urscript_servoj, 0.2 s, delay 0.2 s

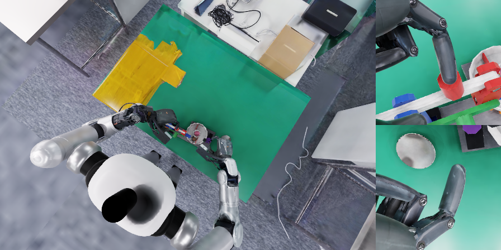R joints -26 -33 41 -92 25 22 7, 396 -161 135, -1 41 -91, 97 23 9, 36, tips 79 128 64, 55 134 144, 33 96 74, 11 104 76, -12 113 68. L joints -20 10 -30 -103 -29 -50 15, 326 56 182, -24 -46 -86, -74 65 -15, 31, tips 48 -126 90, 4 -136 149, -10 -96 73, -31 -98 75, -50 -97 68. Camera 291 -68 1117, 11 7 -99, 59 -80 1
servoj([-0.4544, -0.5710, 0.7166, -1.5998, 0.4443, 0.3836, 0.1281]) # right
rq_move(167) # right
set_thumb([0.079, 0.128, 0.064]) # right
set_index([0.055, 0.134, 0.144]) # right
set_middle([0.033, 0.096, 0.074]) # right
set_ring([0.011, 0.104, 0.076]) # right
set_little([-0.012, 0.113, 0.068]) # right
servoj([-0.3551, 0.1824, -0.5235, -1.7919, -0.5093, -0.8713, 0.2599]) # left
rq_move(173) # left
set_thumb([0.048, -0.126, 0.090]) # left
set_index([0.004, -0.136, 0.149]) # left
set_middle([-0.010, -0.096, 0.073]) # left
set_ring([-0.031, -0.098, 0.075]) # left
set_little([-0.050, -0.097, 0.068]) # left

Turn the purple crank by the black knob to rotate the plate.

rq_move(154) # right
set_index([0.055, 0.133, 0.144]) # right
servoj([-0.3481, 0.1978, -0.4947, -1.8280, -0.4793, -0.9030, 0.2788]) # left
rq_move(176) # left
set_index([0.003, -0.136, 0.149]) # left
